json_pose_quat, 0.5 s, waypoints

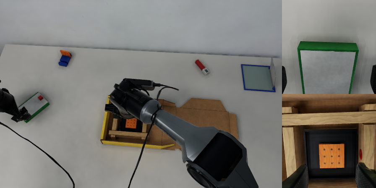R 312 24 85, 17 -1 -98, -3 -100 0, 48. L 322 420 46, 12 -11 -99, 62 79 -1, 86. Camera 14 -31 821, 45 3 -89, 6 -100 0
{"right": {"position": [0.312, 0.024, 0.085], "rotation": [0.002, 0.996, -0.012, 0.087], "gripper": 0.048}, "left": {"position": [0.322, 0.420, 0.046], "rotation": [0.078, 0.324, 0.942, -0.034], "gripper": 0.086}}

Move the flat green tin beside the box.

{"left": {"position": [0.323, 0.416, 0.016], "rotation": [0.080, 0.336, 0.938, -0.030]}}
